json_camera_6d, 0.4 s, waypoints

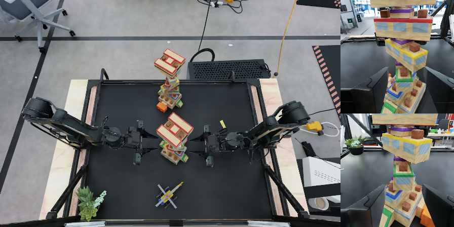R 101 151 922, -98 7 16, 0 -91 41, 45. L -65 131 881, 98 8 16, -1 92 -40, 45. Camera 1010, 0 -41 -91
{"right": {"position": [0.101, 0.151, 0.922], "rotation": [-0.173, -0.404, -0.898, 0.002, -0.912, 0.410], "gripper": 0.045}, "left": {"position": [-0.065, 0.131, 0.881], "rotation": [0.176, -0.393, -0.903, -0.010, 0.916, -0.400], "gripper": 0.045}}

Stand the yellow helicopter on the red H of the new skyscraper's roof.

{"right": {"position": [0.101, 0.151, 0.923], "rotation": [-0.178, -0.404, -0.897, 0.003, -0.912, 0.410], "gripper": 0.046}, "left": {"position": [-0.061, 0.173, 0.876], "rotation": [0.314, -0.458, -0.832, 0.108, 0.888, -0.448], "gripper": 0.045}}
